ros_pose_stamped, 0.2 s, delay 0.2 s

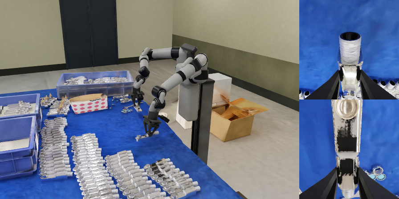R 381 -41 82, 1 -1 -100, 100 -2 1, 28. L 448 413 83, 25 6 -97, -20 98 1, 28. Camera 908 1703 787, -32 -88 -34, -94 34 0
right_pose: {position: {x: 0.3814, y: -0.0413, z: 0.0820}, orientation: {x: 0.715, y: 0.699, z: 0.001, w: 0.006}}
right_gripper: {position: 0.0284}
left_pose: {position: {x: 0.4483, y: 0.4126, z: 0.0825}, orientation: {x: -0.100, y: 0.987, z: 0.019, w: 0.127}}
left_gripper: {position: 0.0284}

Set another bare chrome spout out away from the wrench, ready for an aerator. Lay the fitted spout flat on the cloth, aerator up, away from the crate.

right_pose: {position: {x: 0.3683, y: 0.0065, z: 0.0570}, orientation: {x: 0.826, y: 0.564, z: -0.003, w: 0.003}}
right_gripper: {position: 0.0000}
left_pose: {position: {x: 0.4558, y: 0.4424, z: 0.0466}, orientation: {x: -0.058, y: 0.990, z: 0.006, w: 0.125}}
left_gripper: {position: 0.0000}
